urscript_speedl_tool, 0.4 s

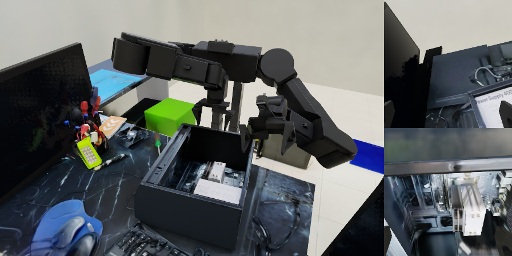R 74 503 753, -7 97 -23, 93 -2 -37, 100. L 187 411 500, -36 28 -89, -85 29 44, 99. Base. Camera 744, 0 56 83, 100 0 0

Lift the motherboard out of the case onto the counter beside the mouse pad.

speedl(in_tool([0.000, 0.000, 0.000, 0.00, 0.00, 0.00]), a=5) # right
rq_move(2) # right
speedl(in_tool([0.000, 0.000, 0.000, 0.00, 0.00, 0.00]), a=5) # left
rq_move(2) # left
set_base([0.049, 0.013, 0.020])
